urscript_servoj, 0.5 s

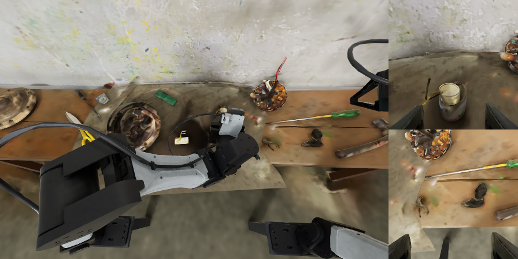R joints -13 77 98 -84 -6 -12, 272 -354 299, 46 0 -89, 1 -100 1, 68. L joints -65 122 68 29 -56 -20, 342 -88 105, 97 -11 -24, -12 -99 -3, 53. Camera 58 1 555, 47 4 -88, 3 -100 -2
servoj([-0.2198, 1.3388, 1.7022, -1.4701, -0.0967, -0.2119]) # right
rq_move(79) # right
servoj([-1.1344, 2.1356, 1.1923, 0.5037, -0.9773, -0.3407]) # left
rq_move(117) # left

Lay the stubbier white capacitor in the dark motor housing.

servoj([-1.1291, 2.1084, 1.1902, 0.4848, -0.9780, -0.3437]) # left
rq_move(115) # left
